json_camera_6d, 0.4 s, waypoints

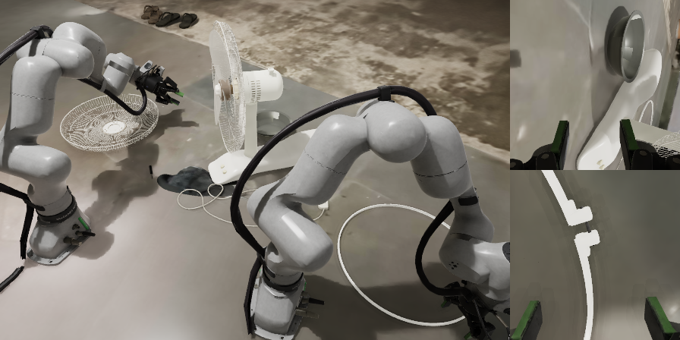R 586 442 984, -1 73 68, 30 65 -70, 90. L -356 -335 1584, 85 43 30, 52 -60 -61, 49. Camera 1008, 0 -73 -68
{"right": {"position": [0.586, 0.442, 0.984], "rotation": [0.955, -0.198, 0.221, 0.296, 0.653, -0.697], "gripper": 0.090}, "left": {"position": [-0.356, -0.335, 1.584], "rotation": [0.079, -0.672, 0.736, 0.519, -0.603, -0.606], "gripper": 0.049}}

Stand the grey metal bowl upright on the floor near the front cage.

{"right": {"position": [0.586, 0.442, 0.984], "rotation": [0.955, -0.198, 0.220, 0.296, 0.653, -0.698], "gripper": 0.091}, "left": {"position": [-0.177, -0.293, 1.612], "rotation": [0.083, -0.675, 0.733, 0.477, -0.619, -0.624], "gripper": 0.049}}
